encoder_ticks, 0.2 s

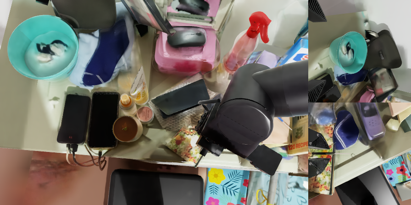R joints 58 -156 -49 -128 43 -44 39, 260 -108 30, 6 -3 -100, -89 44 -7, 17. L joints 26 25 76 -151 8 73 -86, 268 447 227, 76 -30 -58, -38 -93 0, 103. Camera 177 30 731, 24 2 -97, 9 -100 0
2712,268,1494,594,2535,1553,2488,17,2346,2338,2907,335,2145,2877,1070,103

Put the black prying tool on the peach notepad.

2712,268,1495,595,2531,1555,2491,0,2346,2338,2907,335,2145,2877,1070,103
